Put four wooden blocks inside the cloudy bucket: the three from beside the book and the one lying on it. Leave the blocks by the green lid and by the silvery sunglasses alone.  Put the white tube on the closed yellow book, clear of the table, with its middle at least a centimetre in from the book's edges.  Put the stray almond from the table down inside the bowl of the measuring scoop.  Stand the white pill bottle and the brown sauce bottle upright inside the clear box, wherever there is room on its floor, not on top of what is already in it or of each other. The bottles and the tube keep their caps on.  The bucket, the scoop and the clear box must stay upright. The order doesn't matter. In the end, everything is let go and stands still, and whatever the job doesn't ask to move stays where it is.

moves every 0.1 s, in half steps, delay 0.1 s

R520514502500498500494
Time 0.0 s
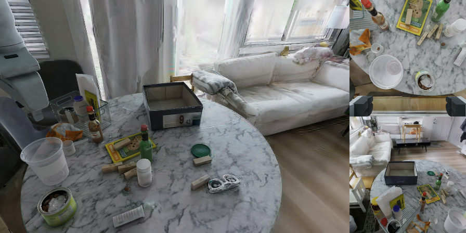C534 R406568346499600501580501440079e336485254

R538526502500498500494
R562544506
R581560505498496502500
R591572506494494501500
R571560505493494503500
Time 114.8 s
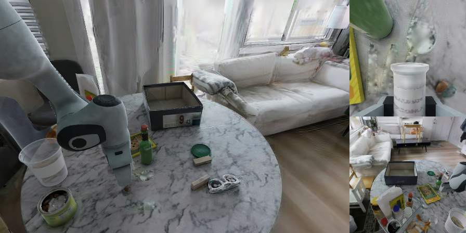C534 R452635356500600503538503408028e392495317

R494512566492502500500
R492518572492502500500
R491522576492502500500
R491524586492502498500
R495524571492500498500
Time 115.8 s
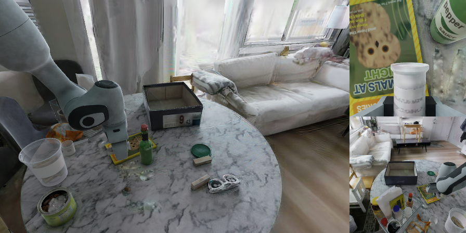C534 R444635383499600503538503408028e388500327

R504524536492502498500
R506526528492502498500
R507526522492502498500
R507528522492502498500
R505530522492502498500
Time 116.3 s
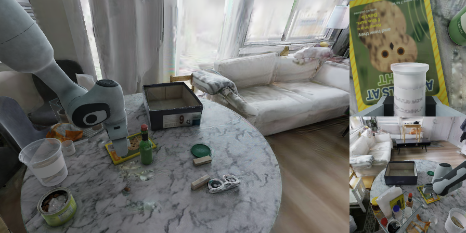C534 R443637387499600503538503408028e388502330

R505530524492502498500
R505530524492502498500
R506526520492502498500
R507522514492500498500
R508518510494500499500
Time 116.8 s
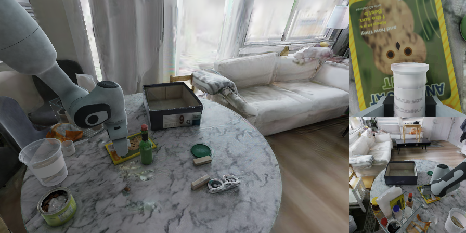C534 R442639390499600503538503408028e389504332

R508516508494502499500
R509514506494502499500
R511514506494502499500
R511514506494502499500
R511514506494502499500
R509514506494502499500
R509514506494502499500
R509514506494502499500
R509512504494500499500
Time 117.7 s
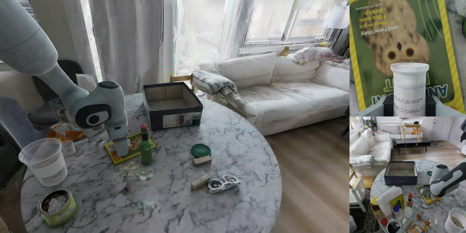C534 R443640390499600502538502407028e389505333

R507510504
R507510504
R508510502
R508510502
R508510502
R508510502
R508508502
R508508502
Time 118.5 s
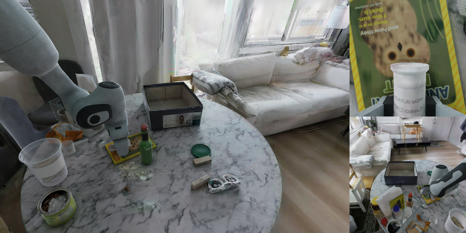C534 R443641391499600501538502408028e389505333

R506506501
R506504499
R504502499
R504502499
R504500499
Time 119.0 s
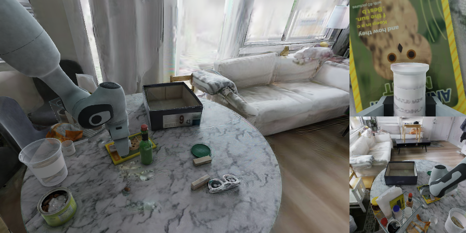C534 R443642391499600500538501408028e390506334

R504500499
R504500499498502500517
R502500498498502500517
R502500498498500500512
hold
hold
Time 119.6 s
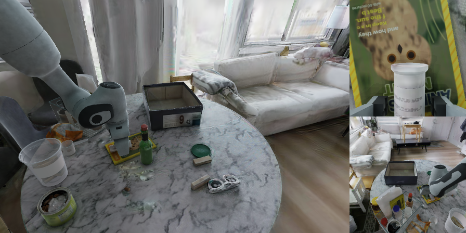C534 R443641391499600500538500407045e390506334

hold
hold
hold
R502480498500502498500
R500460498
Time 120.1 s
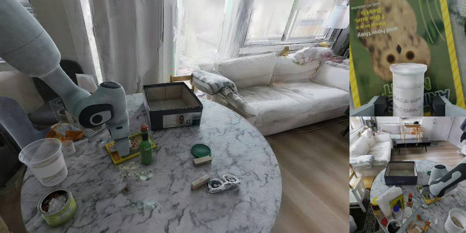C534 R444641391499600500538500407044e389506333

R501418494500514500500
R498380489500524500500
R498350473502532500500
R497334458502536500500
R496346427502538500500
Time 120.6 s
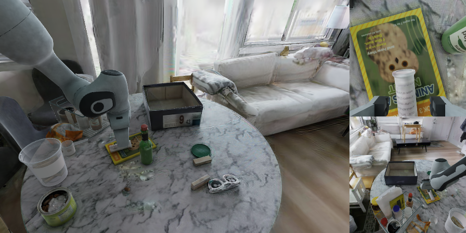C534 R448625391500600499524499403044e385499327

R496362405502538500500
R495402390503536503500
R496434389503532503500
R493458392503528503500
R495478394503526503500
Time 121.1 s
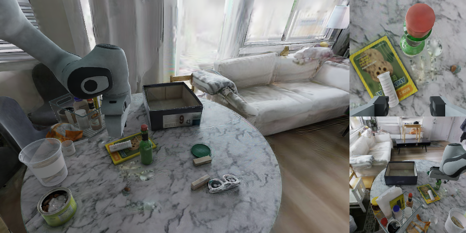C534 R453606375501600498501498400044e380488313

R499488395503526503500
R500490396504526501500
R502494396504526501500
R504494398506526499500
R499496410506522499500
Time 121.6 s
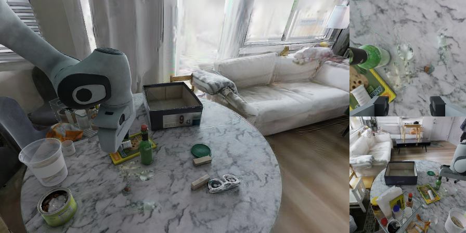C534 R458606356499600497483497401044e379485306

R497512421506522499500
R492530433506522499500
R488556454507522497500
R483578474506522499500
R484586488506520499500
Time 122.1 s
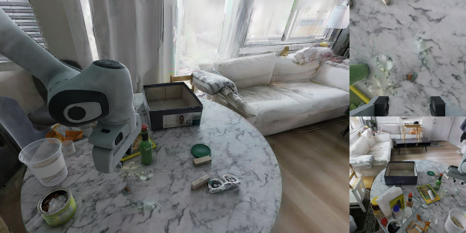C534 R460611344500600498470498405044e381485304

R486592499504512501500
R489590502504506499500
R491580502
R496566501
R498552500
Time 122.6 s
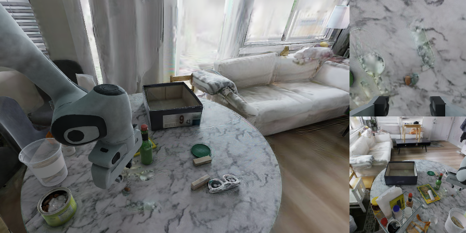C534 R458625344500600498464498407044e386489311

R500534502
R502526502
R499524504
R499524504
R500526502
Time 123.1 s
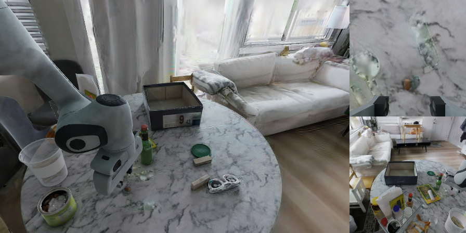C534 R458630344500600498464498407044e389492315

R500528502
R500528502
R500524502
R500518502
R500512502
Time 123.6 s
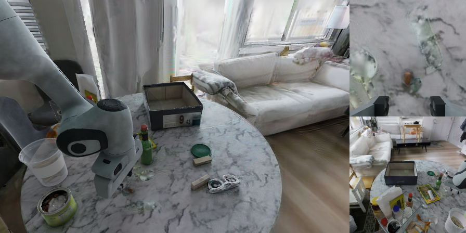C534 R458634344499600498464498407044e391494317

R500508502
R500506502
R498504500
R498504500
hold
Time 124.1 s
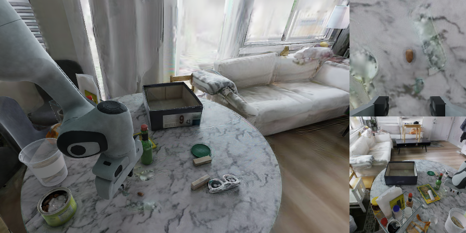C534 R458635344500600500465500407044e392495317

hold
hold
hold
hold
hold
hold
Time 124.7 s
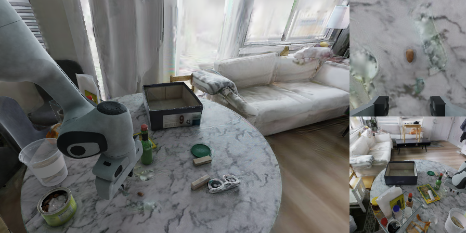C534 R458635344500600500465500406044e392495317

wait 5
R514504493500498500495
R532510486500496500495
R551518481500496500494
R566522480500496502500
R562522487500496502500
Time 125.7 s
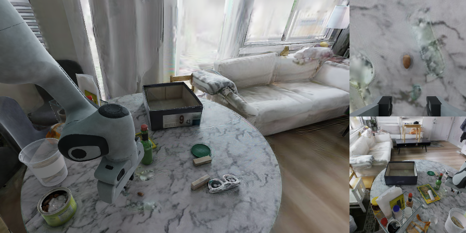C534 R461636341500600500466500406034e394496317

R553528493
R541530501500496502500
R529526506
R523524509
R517522508
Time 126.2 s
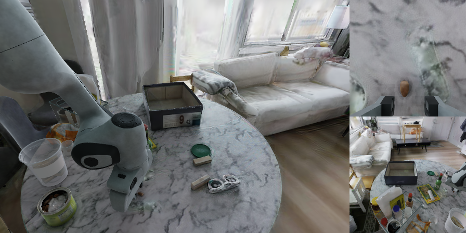C534 R468640338500600500468500405032e400500318

R515520507
R515518507
R515520507
R515520507
R513514507
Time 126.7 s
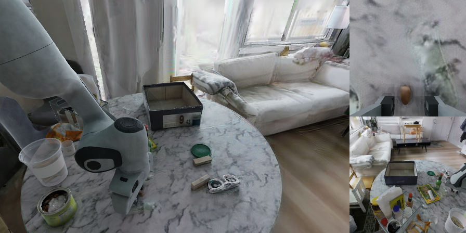C534 R468644339500600500469500405032e402503319

R513508507
R513504507
R515500507
R515500507
R515500507
R515500507
R515500507
R515500507500500500495
R515500507500500500495
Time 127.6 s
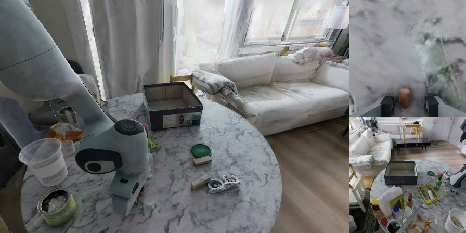C534 R468645339500600500469500405031e403504319

R515500507500500500495
R513500507500500500495
R513502505500500500495
R511502505500500500495
R507502504500500502495
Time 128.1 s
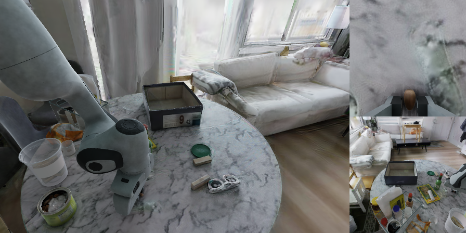C534 R469645339500600500469500405016e403504319

R507500504500500502495
R500500500500500500500
hold
hold
hold
R500498500500500500495
